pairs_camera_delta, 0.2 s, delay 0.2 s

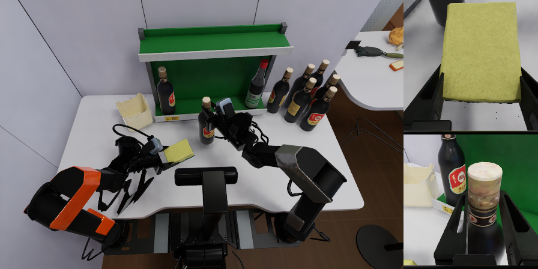R 18 -101 775, -57 -67 48, 82 -47 31, 27. L -104 76 820, 82 -13 56, 45 76 -47, 63. Camera 838, 2 -54 -84

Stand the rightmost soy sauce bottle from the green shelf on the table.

R: position x=+79 y=+26 z=-7 rotation rx=+5.9 ry=-7.1 rz=-2.9 grip=-27 | L: position x=+0 y=-2 z=-1 grip=-40
